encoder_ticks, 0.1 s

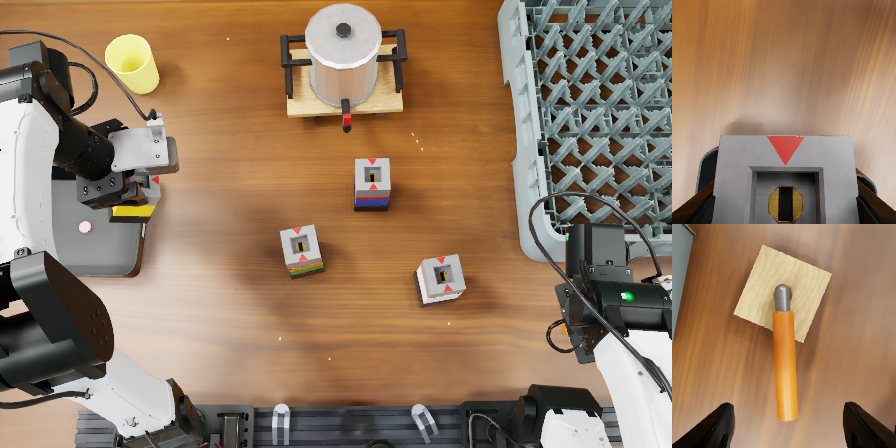R joints -6 55 35 -64 24 72, 138 -330 103, 6 -41 -91, -98 -18 1, 55. L joints 17 106 93 -79 13 95, 333 306 158, 3 -24 -97, -98 -19 2, 52. Camera 33 24 898, 30 0 -95, -1 -100 -1
1984,2670,2452,1321,2318,2867,55,2244,3254,3102,1152,2195,3133,52

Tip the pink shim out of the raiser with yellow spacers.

1984,2670,2452,1321,2318,2867,55,2163,3287,3057,1206,2410,3113,42
